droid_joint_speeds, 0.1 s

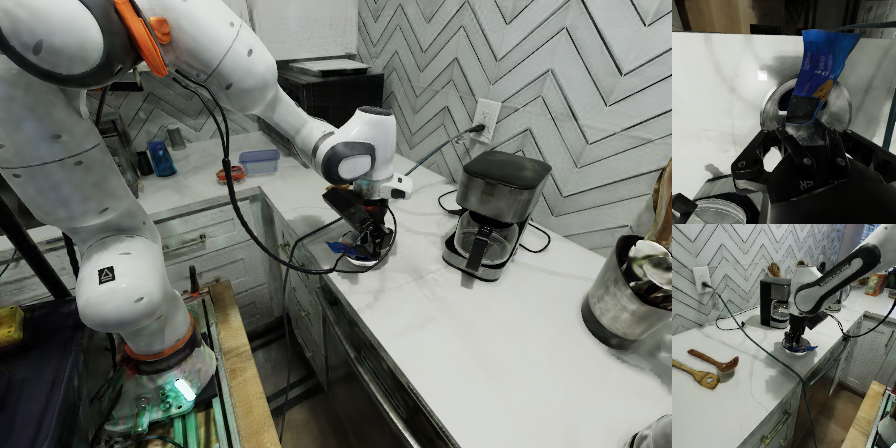R joints 2 -4 -2 -138 0 138 -3, 490 2 24, 2 0 -100, -4 100 0, 54. Camera 147 -484 516, 37 73 -58, 89 -46 -2

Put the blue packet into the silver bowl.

[0.00, 0.00, 0.00, 0.00, 0.00, -0.01, 0.00, 0.39]
